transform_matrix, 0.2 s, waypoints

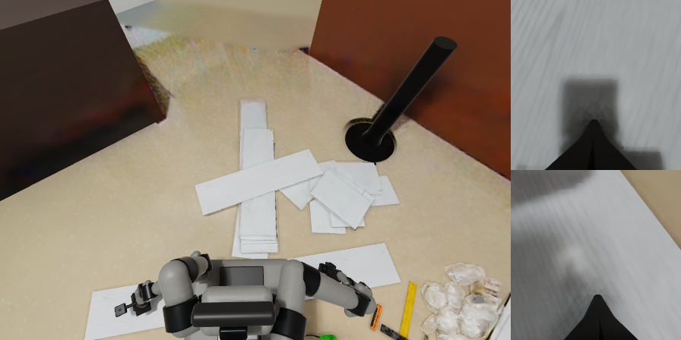R 146 -395 20, 25 66 -70, 94 -35 0, 0. L 1 518 20, -24 51 -82, 90 43 0, 0. Camera 34 -36 1331, 49 -3 -87, -2 -100 2
right matrix: 0.247 0.935 0.254 0.146 0.660 -0.355 0.662 -0.395 0.709 0.004 -0.705 0.020; gripper: 0.000
left matrix: -0.353 0.905 -0.239 0.001 0.744 0.426 0.514 0.518 0.567 0.004 -0.824 0.020; gripper: 0.000

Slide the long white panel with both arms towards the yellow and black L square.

right matrix: 0.277 0.921 0.274 0.147 0.657 -0.389 0.646 -0.405 0.702 0.001 -0.713 0.018
left matrix: -0.389 0.889 -0.241 0.003 0.755 0.458 0.469 0.494 0.528 0.000 -0.850 0.011
